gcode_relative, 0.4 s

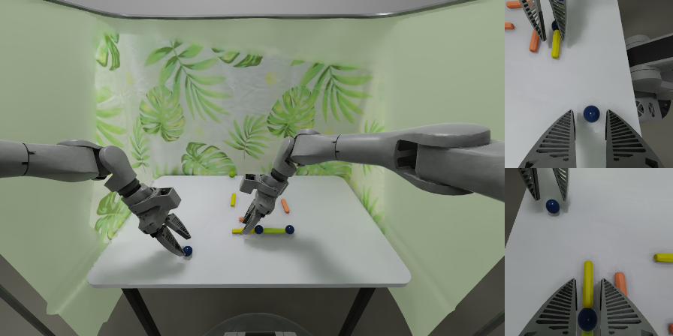R 420 48 37, 0 44 -90, 100 2 1, 42. L 329 248 49, 0 -42 -91, -100 0 -1, 56. Base. Camera -121 23 596, 87 0 -50, 0 -100 0

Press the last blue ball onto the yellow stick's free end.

T1 G91 G1 X0.6 Y2.1 Z-5.7 A0.0 B0.0 C0.0 S43.3
T2 G91 G1 X-0.5 Y-3.2 Z-12.5 A0.0 B0.1 C-0.1 S57.6
